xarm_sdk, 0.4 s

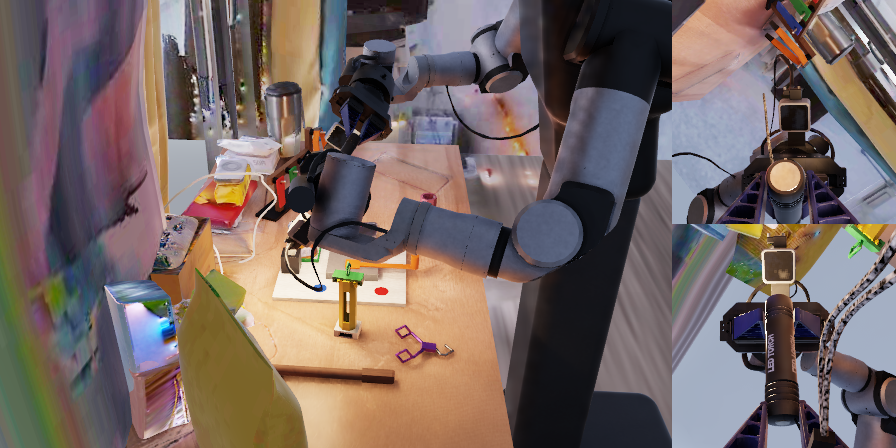R 351 -20 265, 17 98 -13, -80 6 -60, 20. L 383 45 232, 14 -93 -33, 82 -8 57, 26. Camera 296 1116 759, 7 -86 -51, -100 -7 0
right.set_servo_cartesian([350.9, -20.3, 265.4, -101.9, 52.4, -19.2])
right.set_gripper_position(163)
left.set_servo_cartesian([382.8, 45.3, 231.7, 120.0, 48.5, 32.0])
left.set_gripper_position(210)

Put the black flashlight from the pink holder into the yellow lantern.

right.set_servo_cartesian([350.5, -19.2, 264.8, -101.9, 52.4, -19.1])
right.set_gripper_position(0)
left.set_servo_cartesian([382.6, 45.4, 230.7, 120.5, 48.6, 32.3])
left.set_gripper_position(414)
